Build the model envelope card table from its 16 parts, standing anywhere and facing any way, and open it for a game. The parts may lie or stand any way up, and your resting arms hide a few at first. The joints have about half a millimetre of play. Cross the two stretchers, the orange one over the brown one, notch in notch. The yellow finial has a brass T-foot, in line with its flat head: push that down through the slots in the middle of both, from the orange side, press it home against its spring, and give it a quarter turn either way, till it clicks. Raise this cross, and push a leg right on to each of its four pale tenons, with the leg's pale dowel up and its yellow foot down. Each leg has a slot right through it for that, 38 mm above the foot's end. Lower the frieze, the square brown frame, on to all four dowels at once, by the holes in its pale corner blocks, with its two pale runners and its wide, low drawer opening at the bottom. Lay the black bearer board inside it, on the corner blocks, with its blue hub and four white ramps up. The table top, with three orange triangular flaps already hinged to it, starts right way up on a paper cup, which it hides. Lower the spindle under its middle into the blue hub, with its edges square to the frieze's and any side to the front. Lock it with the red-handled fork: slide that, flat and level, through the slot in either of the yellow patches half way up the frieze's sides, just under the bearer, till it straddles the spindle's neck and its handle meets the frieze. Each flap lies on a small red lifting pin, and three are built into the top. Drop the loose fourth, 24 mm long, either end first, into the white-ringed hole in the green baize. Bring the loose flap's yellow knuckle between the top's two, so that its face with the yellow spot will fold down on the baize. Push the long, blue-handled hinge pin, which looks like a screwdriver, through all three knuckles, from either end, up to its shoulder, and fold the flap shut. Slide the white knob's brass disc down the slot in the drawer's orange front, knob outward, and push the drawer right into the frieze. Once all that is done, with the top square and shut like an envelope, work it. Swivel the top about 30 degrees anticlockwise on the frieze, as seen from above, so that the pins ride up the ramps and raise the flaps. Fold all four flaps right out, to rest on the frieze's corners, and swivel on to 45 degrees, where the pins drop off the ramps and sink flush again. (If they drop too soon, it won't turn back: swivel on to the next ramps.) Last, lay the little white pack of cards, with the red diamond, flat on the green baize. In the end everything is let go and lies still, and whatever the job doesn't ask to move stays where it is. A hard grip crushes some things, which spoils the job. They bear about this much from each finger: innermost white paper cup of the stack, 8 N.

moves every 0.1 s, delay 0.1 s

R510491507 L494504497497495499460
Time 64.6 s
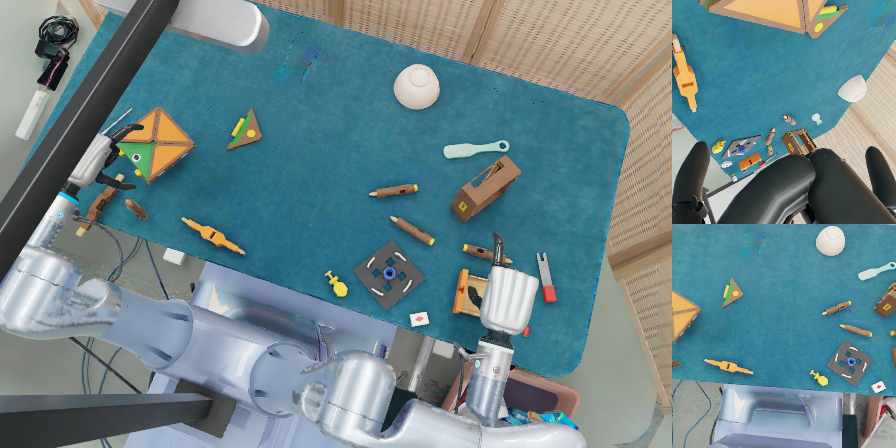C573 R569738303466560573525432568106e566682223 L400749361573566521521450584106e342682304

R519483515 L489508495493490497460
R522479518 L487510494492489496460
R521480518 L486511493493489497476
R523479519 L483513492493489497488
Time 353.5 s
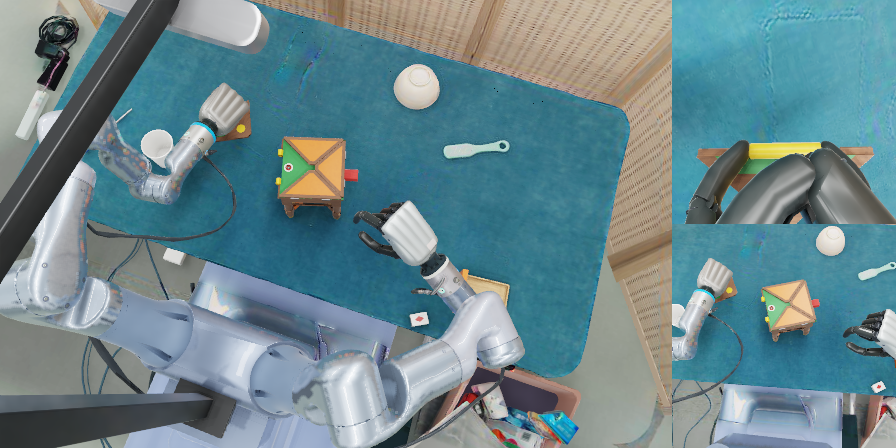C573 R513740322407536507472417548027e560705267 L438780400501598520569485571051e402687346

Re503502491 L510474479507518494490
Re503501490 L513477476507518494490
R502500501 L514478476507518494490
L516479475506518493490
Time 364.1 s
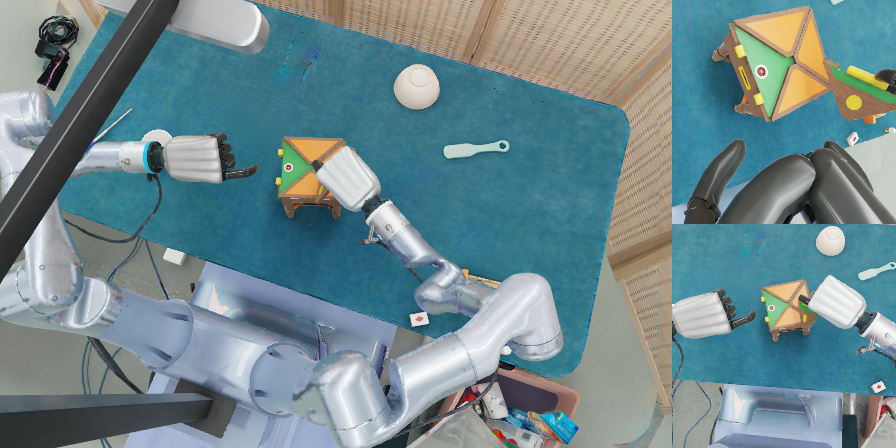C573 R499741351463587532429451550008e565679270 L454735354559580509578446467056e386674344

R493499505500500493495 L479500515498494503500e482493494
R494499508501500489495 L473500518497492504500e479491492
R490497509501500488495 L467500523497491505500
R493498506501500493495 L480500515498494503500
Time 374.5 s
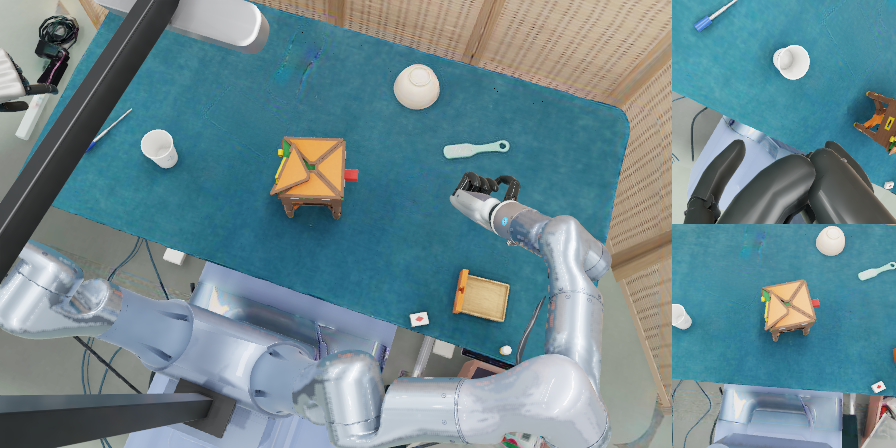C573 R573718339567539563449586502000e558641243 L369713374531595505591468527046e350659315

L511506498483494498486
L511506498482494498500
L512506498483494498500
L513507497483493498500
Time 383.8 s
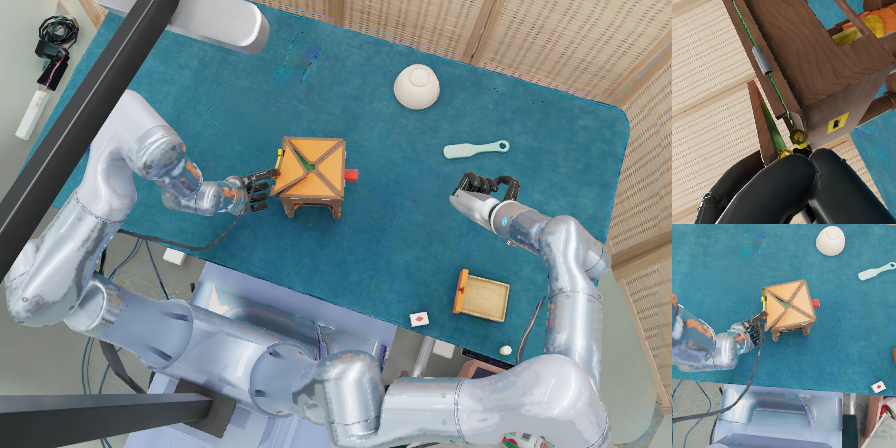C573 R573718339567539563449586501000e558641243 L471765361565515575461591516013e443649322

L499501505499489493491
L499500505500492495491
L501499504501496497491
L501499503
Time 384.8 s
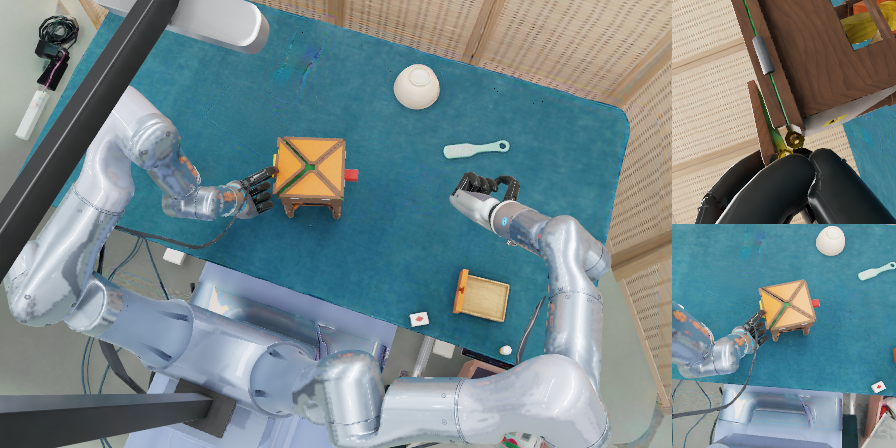C573 R573718339567539563449586501000e558641243 L470765362557511582467594510013e441651326

hold
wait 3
L501501501499500502491
L502501501498499505491
L501501500498499504491
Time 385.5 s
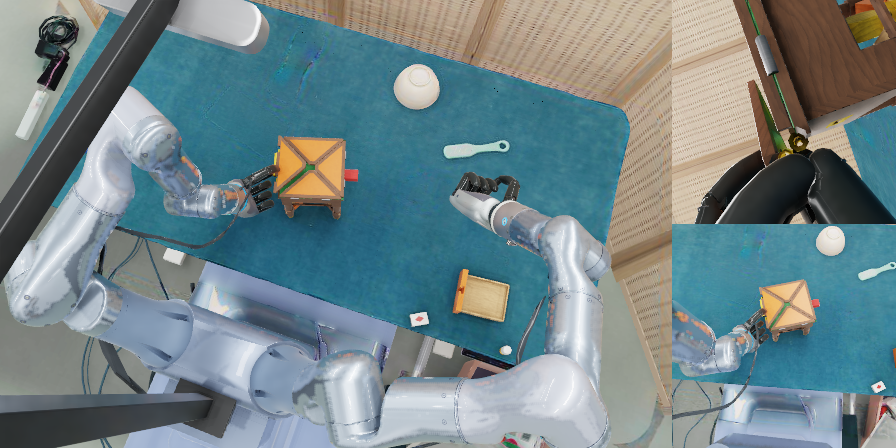C573 R573718339567539563449586501000e558641243 L470765363556514582464593509013e442650324

hold
L498501500
hold
hold
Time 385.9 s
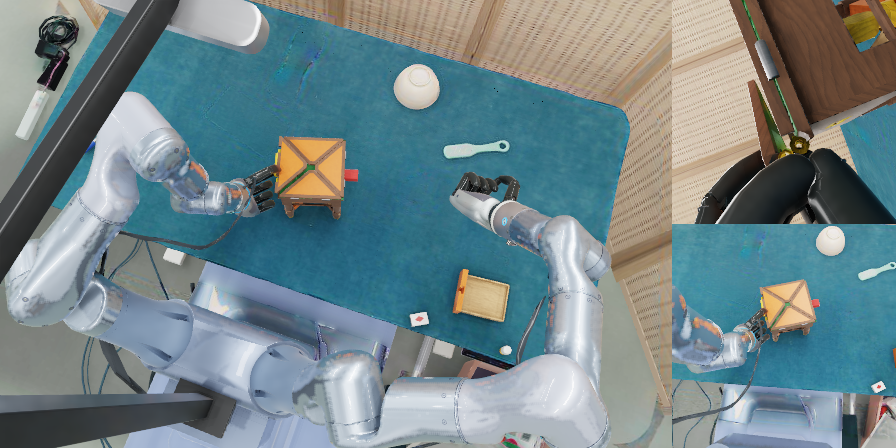C573 R573718339567539563449586501000e558641243 L470765363555515582463592508013e445649321

hold
hold
L499501500
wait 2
L500502499
L501503499
L501503499
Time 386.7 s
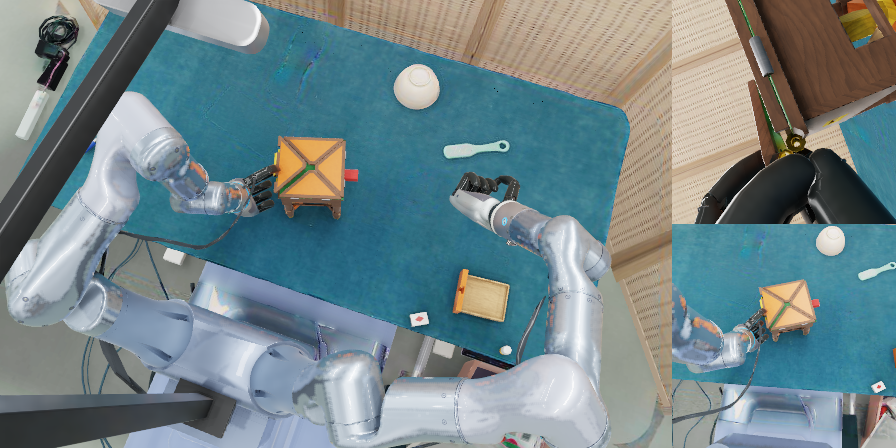C573 R573718339567539563449586501000e558641243 L470766363555515582462592508013e445650321

L502504500
L502505500
L502504500
L500503499
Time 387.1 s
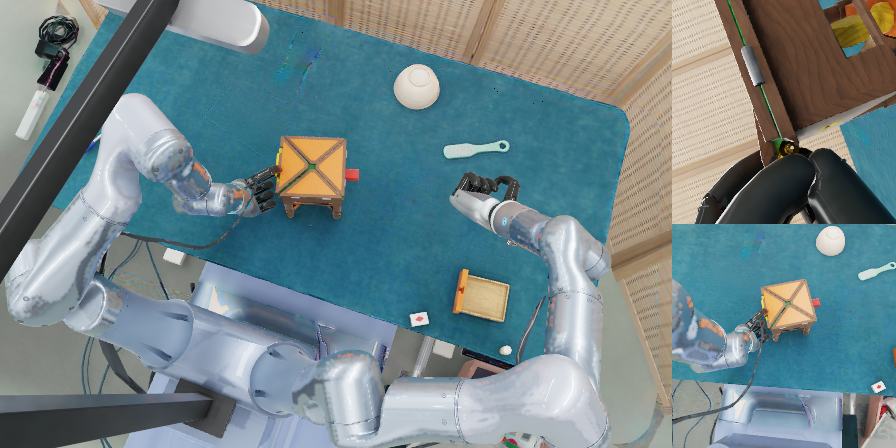C573 R573718339567539563449586501000e558641243 L472767363555514582463592509013e445651321

L499503498
L498503497
L498503497
L498503497
L498503497
L498503497
L498503497
L498503497
L499503497
L499503497
L498503497
L499504497
L500506497
L499506497
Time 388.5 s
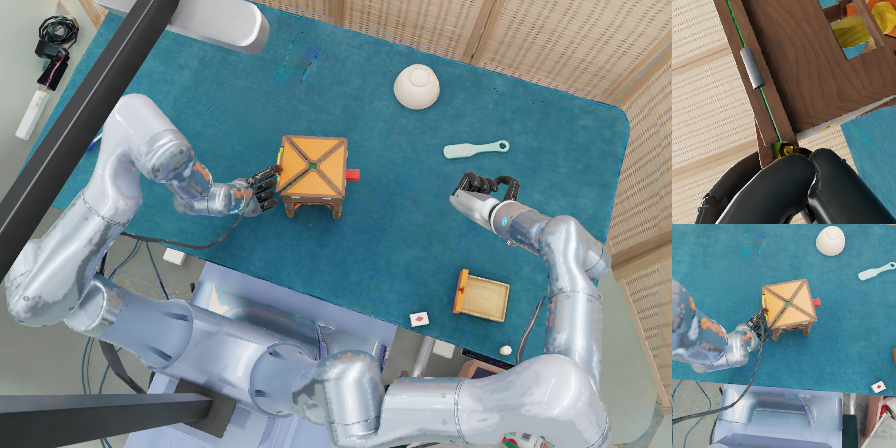C573 R573718339567539563449586501000e558641243 L472767364555514582463593509013e445651321

L499506496
L498505495
L498505495
L498505495
L498505495
L498505495
L498505495
L498505495
L498505495
L498505495
L498505495
L498505494
L499502498499500501515
L500499501500500500515
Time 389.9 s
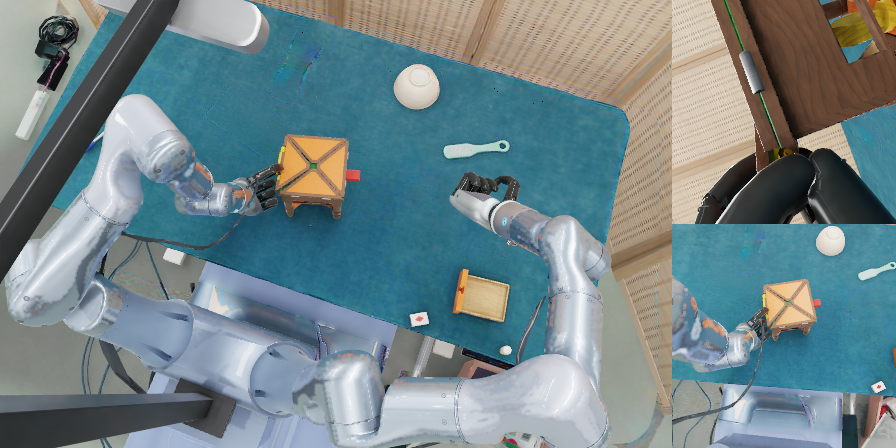C573 R573718339567539563449586501000e558641243 L472767364555513582463592510013e446652321

L500500501500500500511
hold
hold
hold
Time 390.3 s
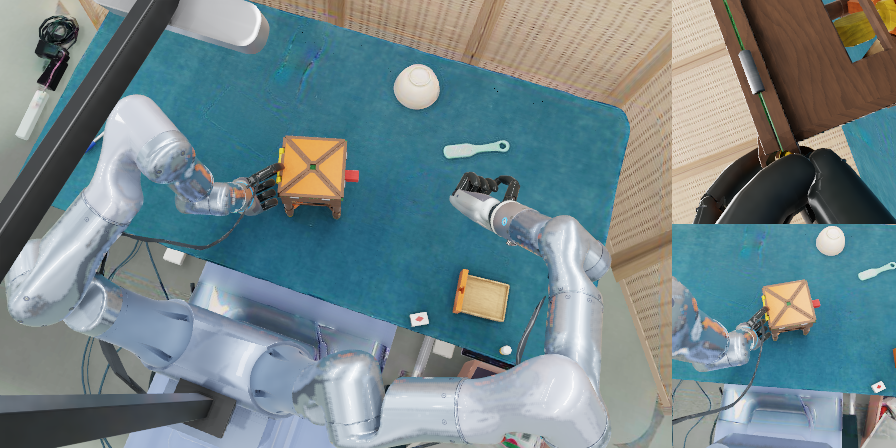C573 R573718339567539563449586501000e558641243 L472767364555513582463592510018e445651322

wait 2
L488499499500500500515
L476498497500500500515
L468494501501502500510
L468490505502506500500
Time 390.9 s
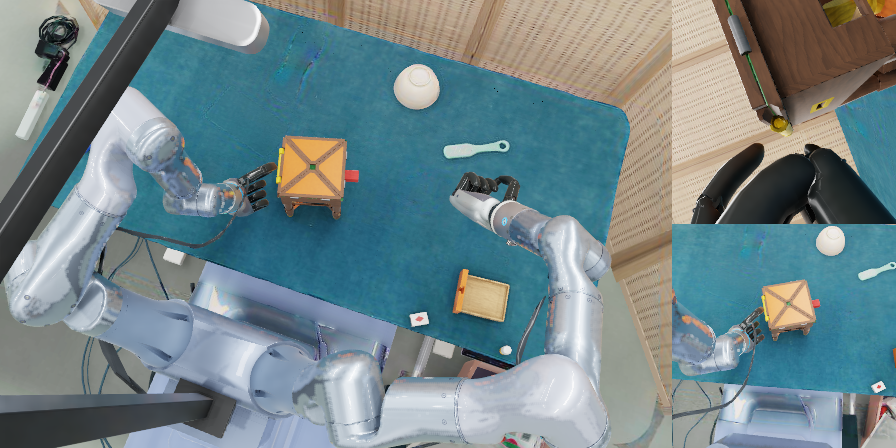C573 R573718339567539563449586501000e558641243 L464766364556514582463592510030e439651327

L471489507502506501500
L472493513502506502500
L471496519503507502500
L467497521504507502500
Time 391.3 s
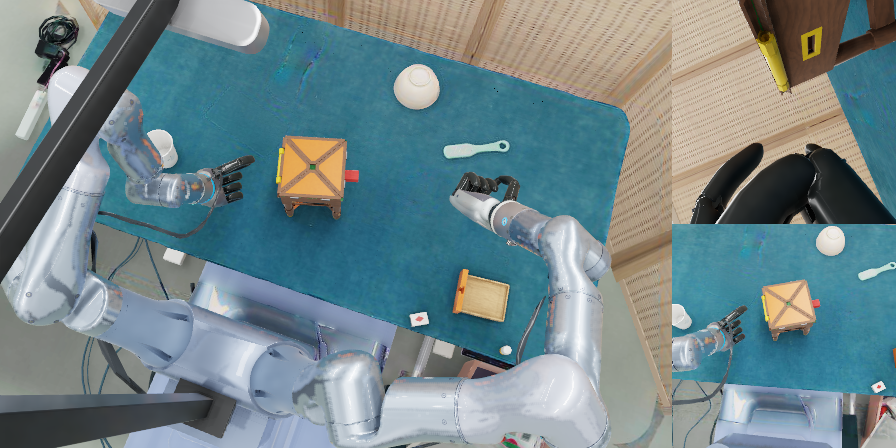C573 R573718339567539563449586501000e558641243 L453763369564512576462591518030e426649334

L478498513503504501500
L477498510503503501500
L472498509503506502500
L463498513504506503500
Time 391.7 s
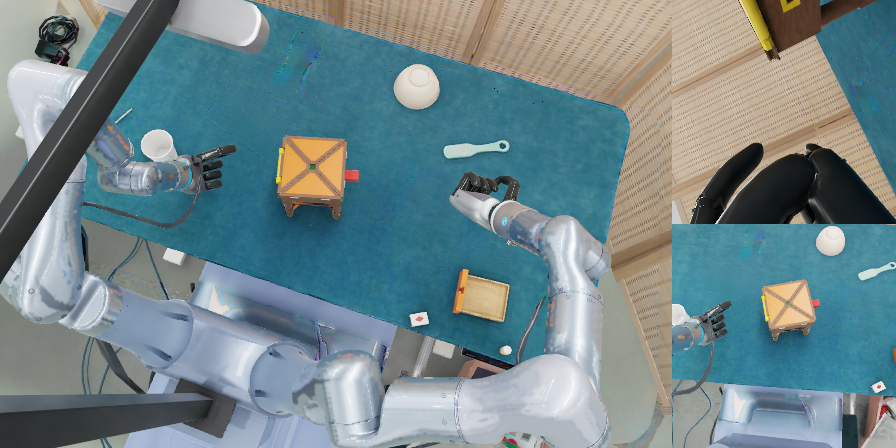C573 R573718339567539563449586501000e558641243 L442763373570510571462589525030e414649339

L476498508502503502500
L475498506503503502500
L470497504504506503500
L460497506504505504500
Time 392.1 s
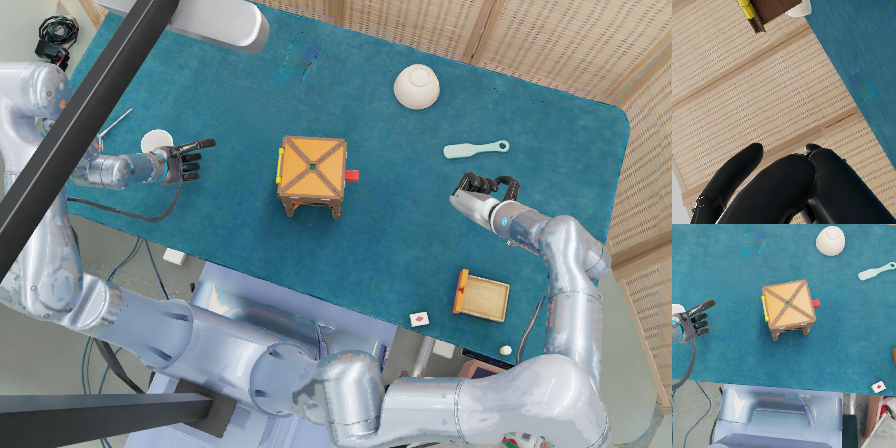C573 R573718339567539563449586501000e558641243 L431762376574510566460586532030e402650340

L476498503503503503500
L476498501504503504500
L471497498504505505500
L460497499505505505500e467499493
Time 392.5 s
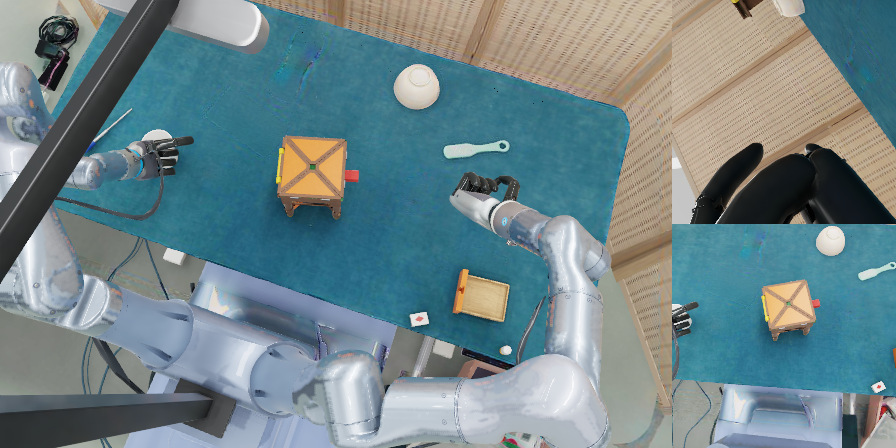C573 R573718339567539563449586501000e558641243 L419761377577511562457582539030e393650339

L475497500504503503500e476500494
L475498499504503505500
L472497497505505507500
L461498497506504509500
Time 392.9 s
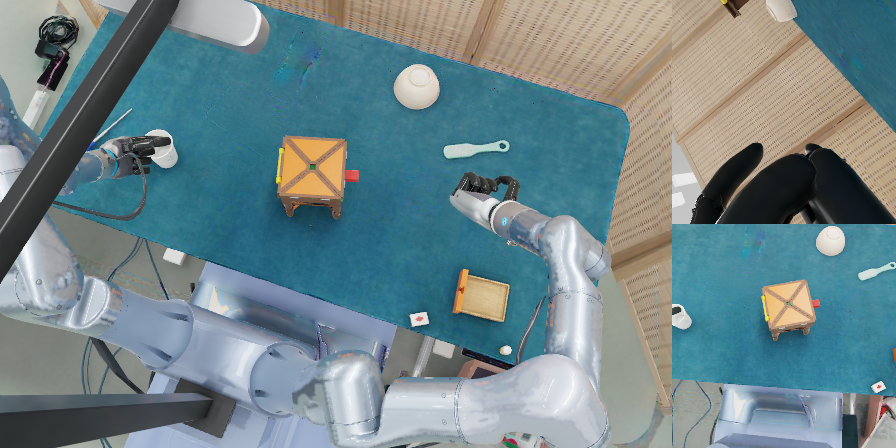C573 R573718339567539563449586501000e558641243 L408760376581514558454575547030e385650337

L477498498504503505500
L477500500504503506500
L471502502506504509500
L466504502506503510500
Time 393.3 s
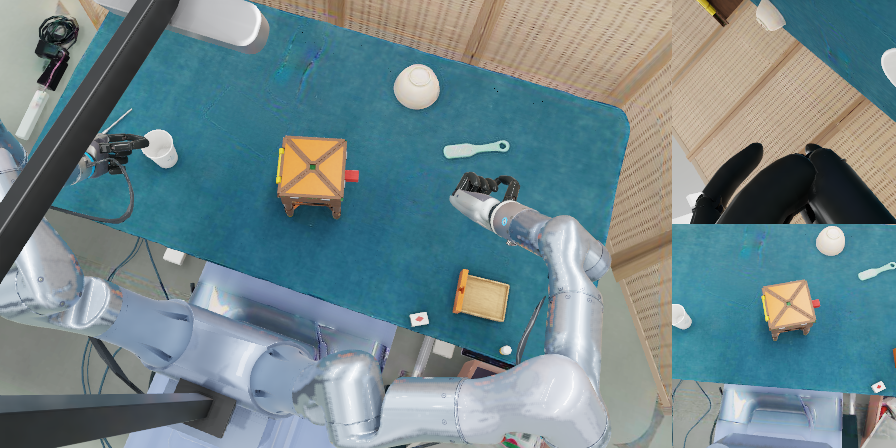C573 R573718339567539563449586501000e558641243 L396760376582519555448566554030e380651337

L468507504504504511500
L467508507504504512500
L468509507504503511500
L468511507504502512500
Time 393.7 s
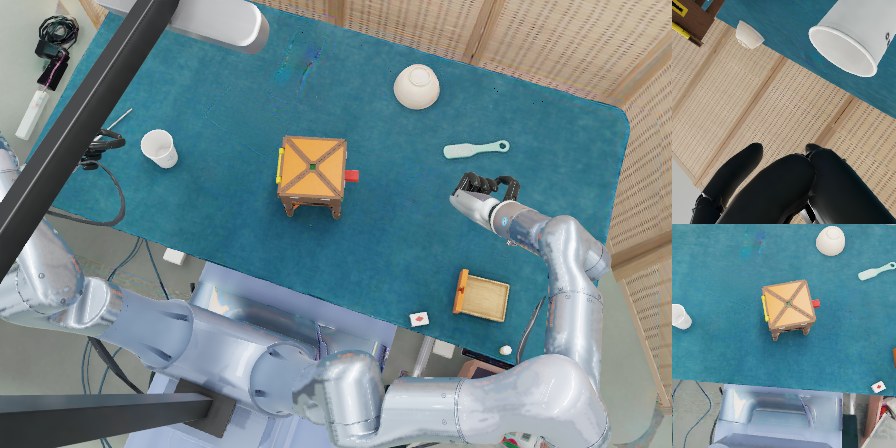C573 R573718339567539563449586501000e558641243 L383763379581528551442554561030e379656338

L467513508503502514500
L472511507503501512500
L473513507502501512500e499516504
L470515507502501514500e501518505
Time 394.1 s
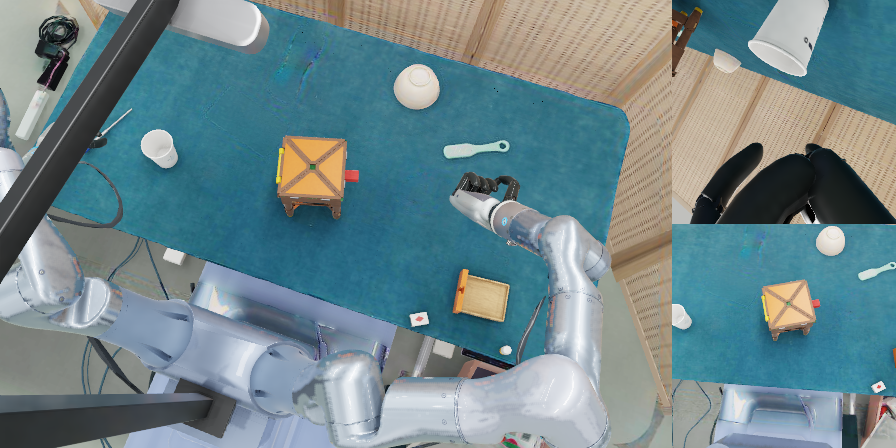C573 R573718339567539563449586501000e558641243 L371769382576541550435539565030e379662340

L476512507502500511500
L477515506500500512500
L473518507500501515500
L479515506500500512500
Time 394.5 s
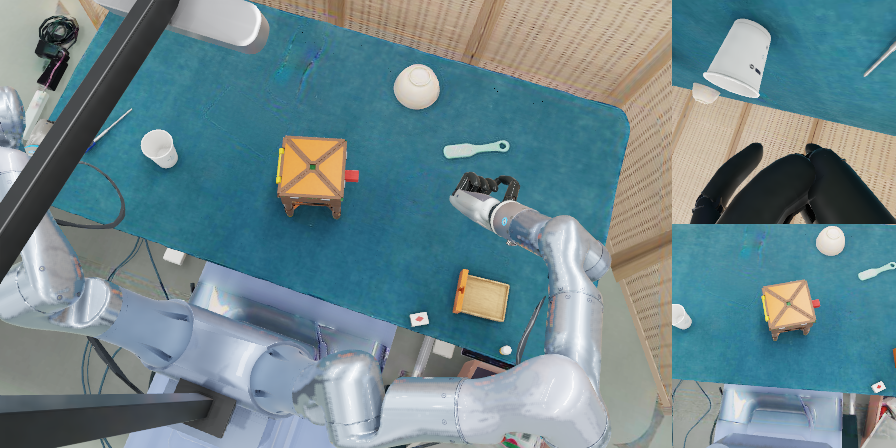C573 R573718339567539563449586501000e558641243 L359775385567555550430525566030e382670343

L481517506499500512500
L478521508499500515500
L484517505499500511500
L486520504498499510500
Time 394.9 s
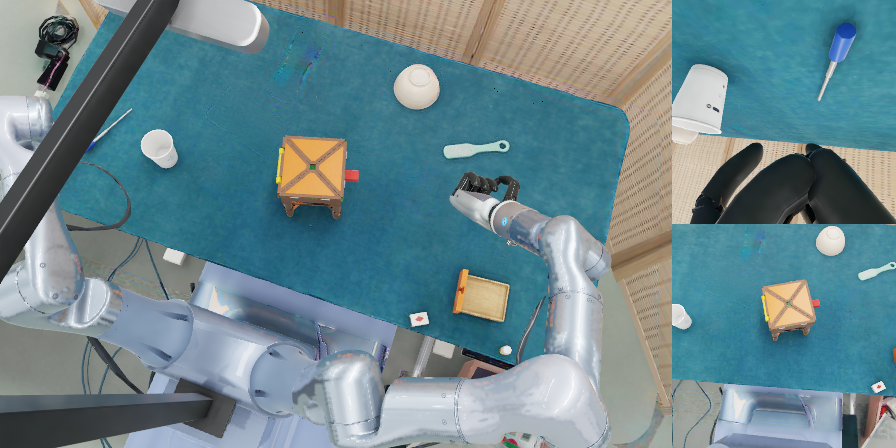C573 R573718339567539563449586501000e558641243 L351782388557566549426513566030e387680345

L484522506498499512500
L488522505498499511500
L493513502498500506500
L497511502499500504500
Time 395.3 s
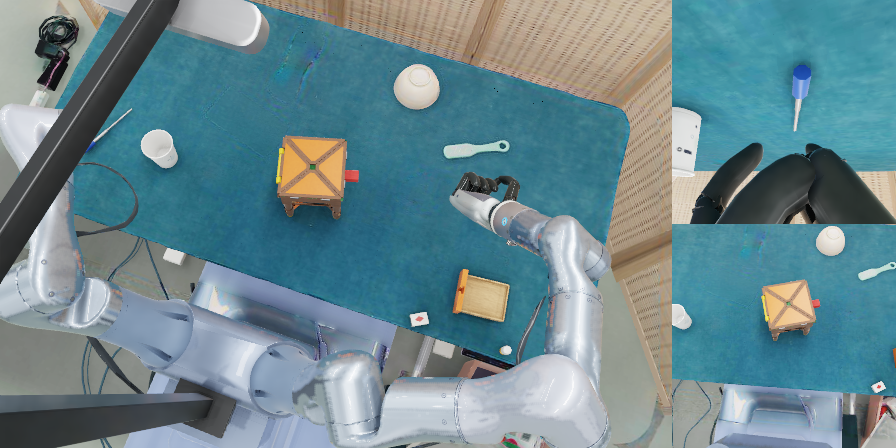C573 R573718339567539563449586501000e558641243 L346789390546575548425505566030e392689345

L497512502499499504500
L498514500499499503500
L498511501499500503500
L498509501
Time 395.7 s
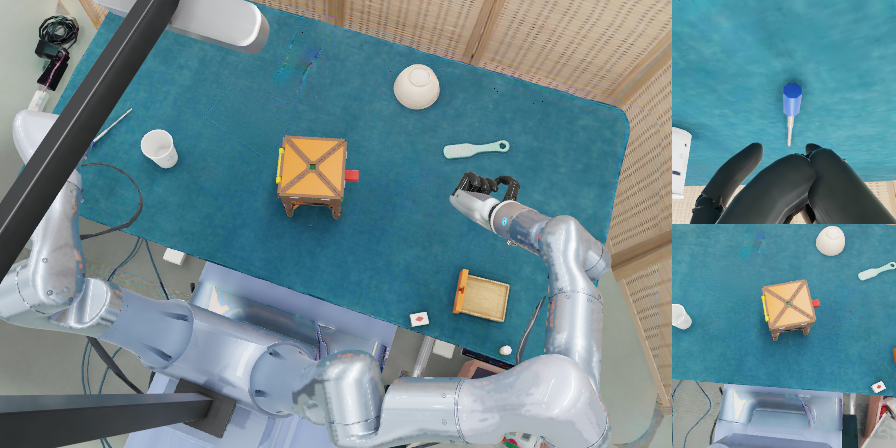C573 R573718339567539563449586501000e558641243 L345793391542577547425501566030e394693344

L498508500499499502500
L497507500
L498507501499499502500
L498507501499500503500
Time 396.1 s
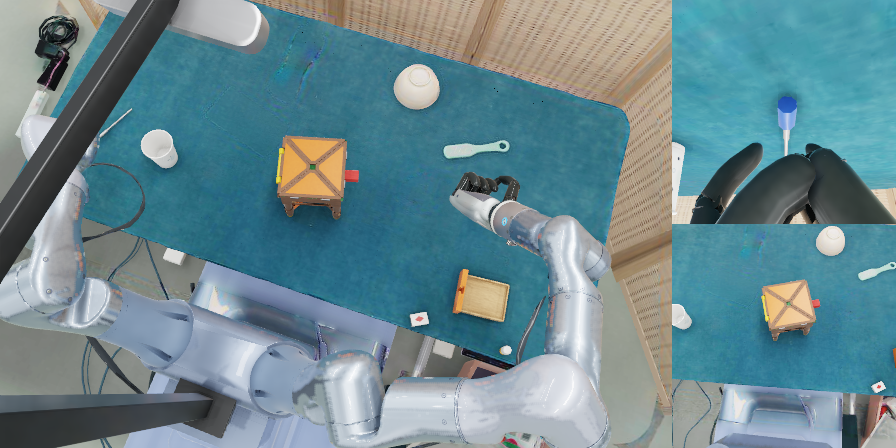C573 R573718339567539563449586501000e558641243 L344796392540579546424500565031e395696344

L499505500
hold
hold
hold
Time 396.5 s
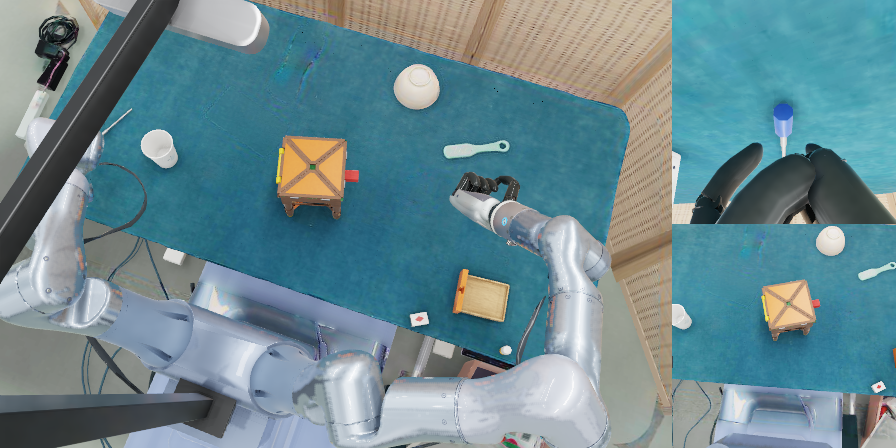C573 R573718339567539563449586501000e558641243 L344797392539580546424499565031e396698343

hold
L501506500
L502512502
L503513501
L502508500
L502507500
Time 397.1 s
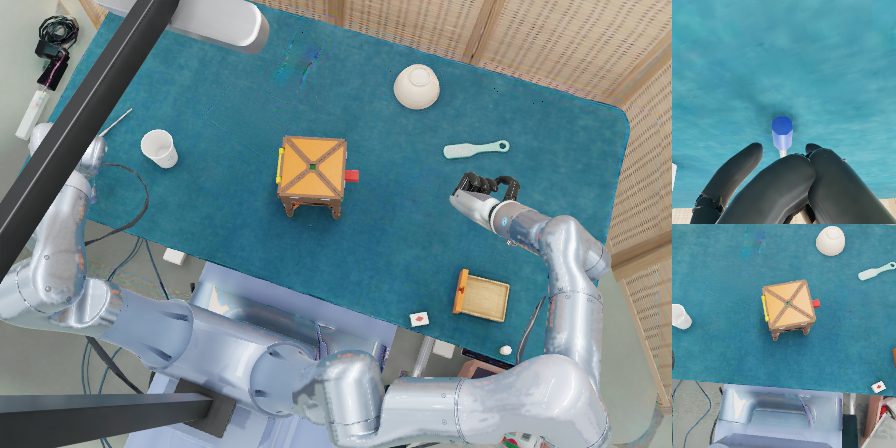C573 R573718339567539563449586501000e558641243 L345801392538580546424499565031e396701342

L502507501
L503508501500499499500
L502506501
L502506501
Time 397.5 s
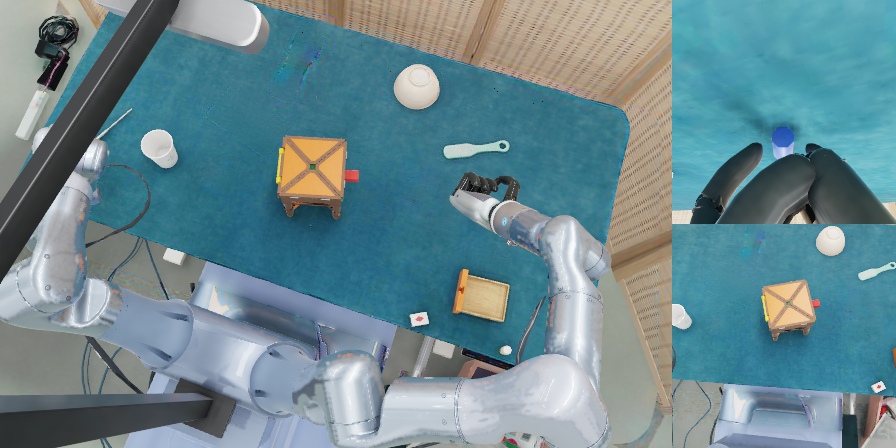C573 R573718339567539563449586501000e558641243 L346804393539580546424499565031e396703341

L502507500
L502506500
L501503500
hold
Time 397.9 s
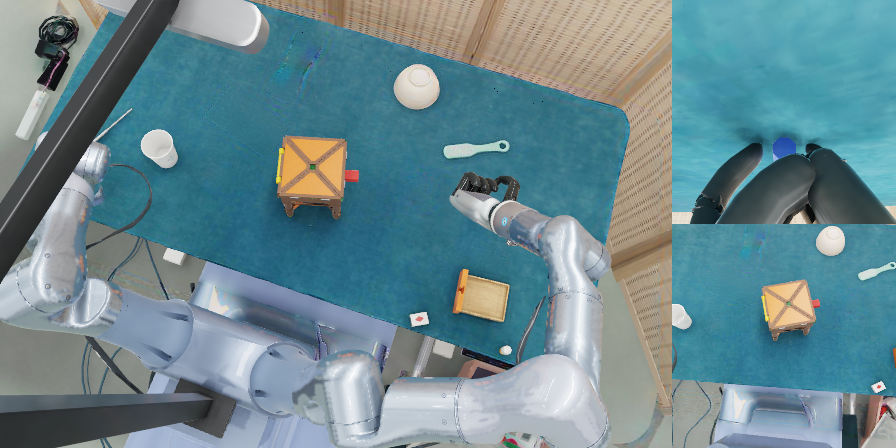C573 R573718339567539563449586501000e558641243 L346806393539580546424499565031e396705341

hold
hold
L500500500500499500466
L500500500500499500466
